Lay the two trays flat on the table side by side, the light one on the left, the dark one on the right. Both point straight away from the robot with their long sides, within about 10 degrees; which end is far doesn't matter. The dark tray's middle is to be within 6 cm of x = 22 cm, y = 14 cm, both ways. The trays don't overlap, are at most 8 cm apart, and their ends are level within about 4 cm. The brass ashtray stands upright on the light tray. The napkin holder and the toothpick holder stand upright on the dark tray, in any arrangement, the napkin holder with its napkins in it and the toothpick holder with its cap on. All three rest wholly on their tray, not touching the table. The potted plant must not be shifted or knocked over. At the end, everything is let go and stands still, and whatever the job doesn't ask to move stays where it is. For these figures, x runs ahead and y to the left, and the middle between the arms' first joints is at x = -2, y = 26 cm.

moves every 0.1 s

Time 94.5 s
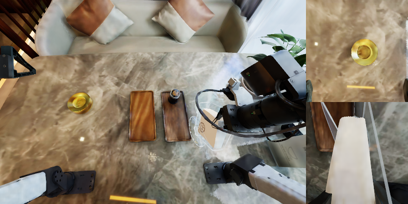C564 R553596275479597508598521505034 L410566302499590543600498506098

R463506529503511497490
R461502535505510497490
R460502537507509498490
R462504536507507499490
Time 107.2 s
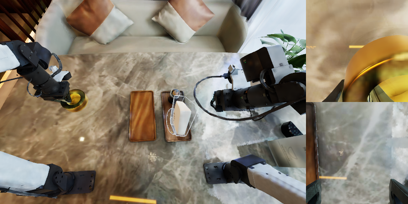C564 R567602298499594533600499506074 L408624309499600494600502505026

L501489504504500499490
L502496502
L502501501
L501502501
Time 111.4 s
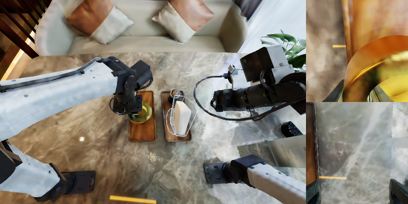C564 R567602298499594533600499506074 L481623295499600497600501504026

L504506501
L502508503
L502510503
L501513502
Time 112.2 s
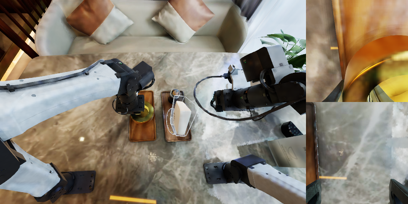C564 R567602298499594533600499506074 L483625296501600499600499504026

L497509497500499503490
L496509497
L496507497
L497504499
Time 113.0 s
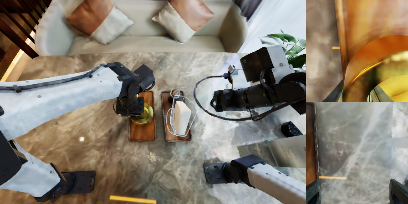C564 R567602298499594533600499506074 L482627296498600499600502505026

hold
hold
L500504499
L500507500
L501510500500499500490
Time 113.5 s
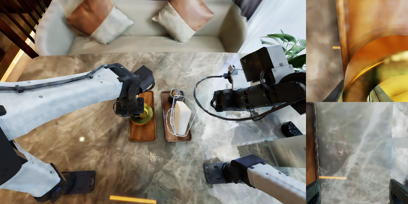C564 R567602298499594533600499506074 L481628295498600498600502505026

L501509500
L502508501
L502508501
L502508502
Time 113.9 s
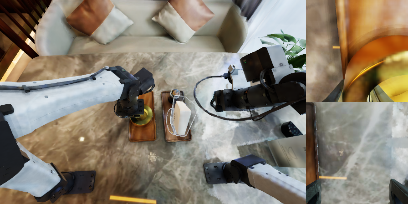C564 R567602298499594533600499506074 L481630295498600498600503506026

L502509501
L501509500
L501509500
L501508500
L501508500
L501508500
L501508500
L501508500
L501508500
L501508500
L501508500
L501508500
L501508500
L501508500
L502503500
L502498500
L503498500
L506498501
L506501502
L506503502
L506506502
L506509502
L505509502
L505508501
L505508501
L505508501
L505508501
L505508501
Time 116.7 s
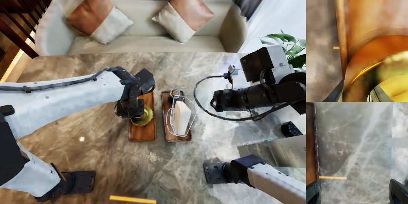C564 R567602298499594533600499506074 L482631295497600499600503506026

L505508501
L502506500
L498502498
L497502498
L497502498
L498502498
L498502498
L498502498
L498502498
L498502498
L498502498
L498502498
L498501499499500500517
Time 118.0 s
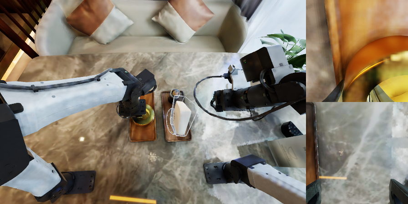C564 R567602298499594533600499506074 L483632296499600499600501506026

L499501499499500500517
L499501499499500500515
L498498499
L498498499
L498498499
L497489499
L498479499
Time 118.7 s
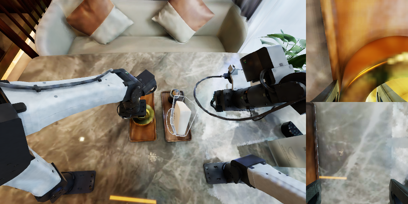C564 R567602298499594533600499506074 L484633295499600499600501506041

L498465499
L499452500
L499442504
L495438502503500498500
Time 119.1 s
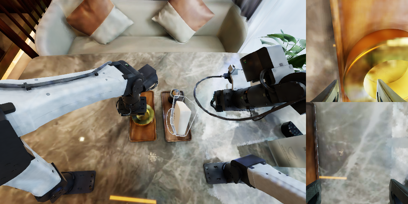C564 R567602298499594533600499506074 L484626295497600496600503506041

L480443499503500498500
L467446497505500498500
L463453499505500498500
L458460498505501498500
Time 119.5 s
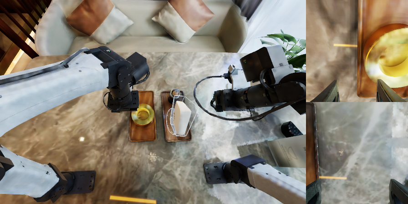C564 R567602298499594533600499506074 L476615295498600497600502508041

L456467497505502499500
L453469497506503500500
L466472498506503500500
L470472500507504499500
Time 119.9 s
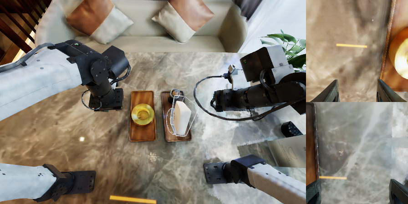C564 R567602298499594533600499506074 L464611294498600498600502508041

L473474500507504499500
L470475499506503499500
L473474499507502499500
L478476499507503500500
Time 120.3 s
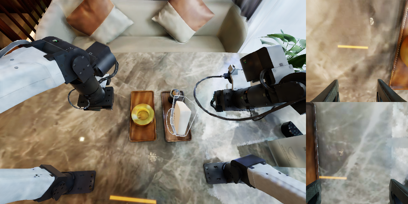C564 R567602298499594533600499506074 L457609294498600500600502508041

L484479499506503500500
L486480499505502500500
L486480499505502500500
L485480499506501500500
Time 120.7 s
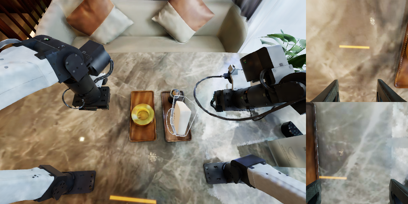C564 R567602298499594533600499506074 L454608294498600499600502507041

L485479499506501499500
L485479499507501499500
L486479499506501499500
L489481499506502500500
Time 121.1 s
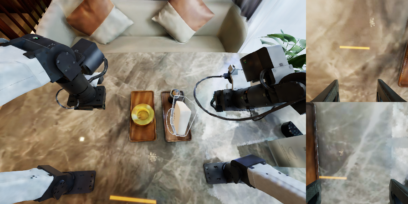C564 R567602298499594533600499506074 L451607294498600500600502507041

L492482499506502500500
L494482499506501500500
L494482500506501499500
L495482500506501499500
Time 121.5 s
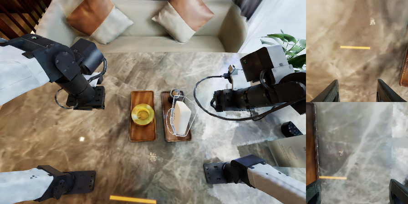C564 R567602298499594533600499506074 L451607294498600500600502506041

L495482500506501499500
L495484500505500499500
L497489501503500500500
L499494502
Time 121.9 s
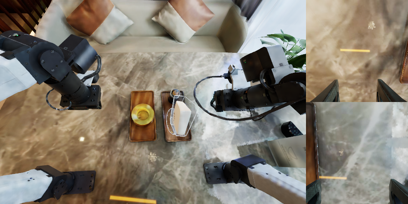C564 R567602298499594533600499506074 L449603293498600504600501506041

L501497503
L501498503
L501500502
L501500502
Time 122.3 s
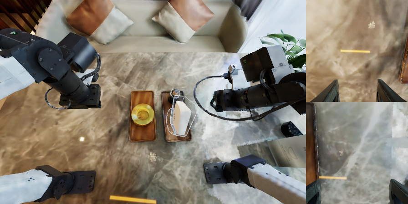C564 R567602298499594533600499506074 L450602294498600505600501506041

hold
hold
hold
L501502500
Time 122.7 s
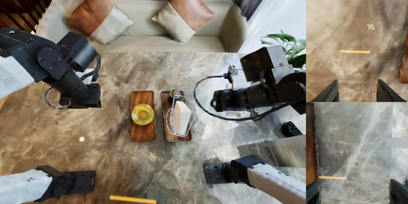C564 R567602298499594533600499506074 L450602294499600505600501506041

L500502500
hold
hold
hold
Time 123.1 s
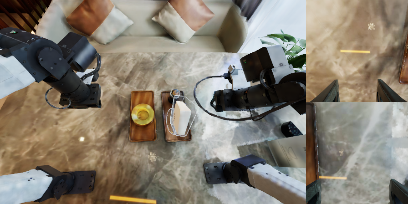C564 R567602298499594533600499506074 L450602294498600505600501506041

hold
hold
hold
hold
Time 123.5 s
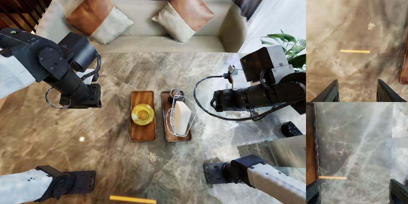C564 R567602298499594533600499506074 L450602294498600505600501506041

hold
hold
hold
hold
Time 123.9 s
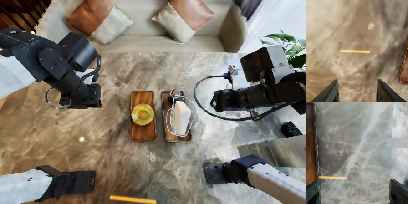C564 R567602298499594533600499506074 L450602294498600505600501506041

done
